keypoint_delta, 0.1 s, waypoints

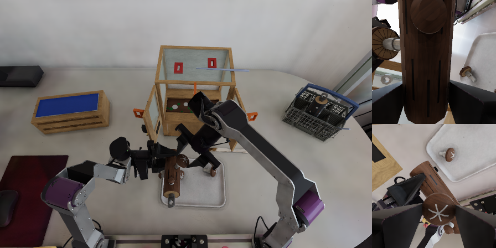R -2 600 234, -50 84 -22, 70 25 -67, 46. L -32 676 269, 100 0 0, 0 97 -25, 51. Camera 848, 1 85 52, 100 -1 0

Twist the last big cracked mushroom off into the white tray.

R501498500503501498496499504 L486494492499460510500540490
